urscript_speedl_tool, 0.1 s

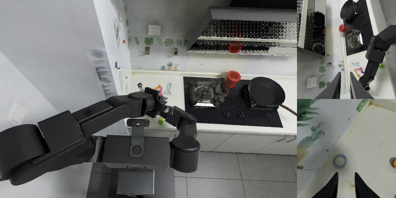R -56 1163 723, -40 69 60, 87 6 50, 24. L 73 610 356, 69 56 45, -13 72 -69, 13. Camera 1271, 1 86 51, 100 -1 0

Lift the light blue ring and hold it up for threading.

speedl(in_tool([0.005, -0.036, 0.062, -0.04, 0.04, -0.13]), a=5) # right
rq_move(191) # right
speedl(in_tool([0.000, 0.000, 0.000, 0.00, 0.00, 0.00]), a=5) # left
rq_move(220) # left
